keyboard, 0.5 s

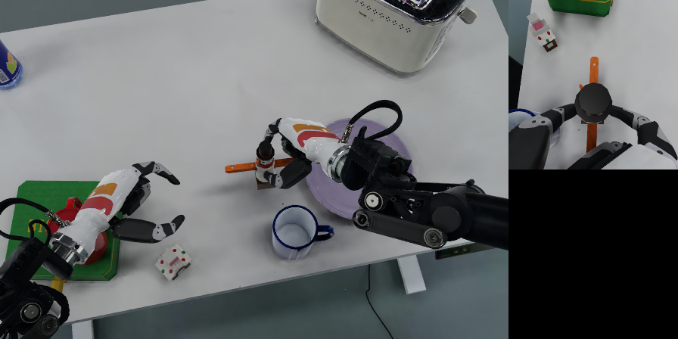R 17 819 338, -64 76 -12, -16 2 99, 30, tips -8 105 204, -9 159 208, -16 119 145, -37 124 145, -55 128 144. L -121 767 256, 88 48 4, -4 -2 100, 52, tips -16 108 186, -13 187 188, 1 134 131, 21 141 129, 39 150 128. Camera 948, 0 93 37, 100 0 0

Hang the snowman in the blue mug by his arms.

R> d25 r45 s44 q17 x30 L> x3
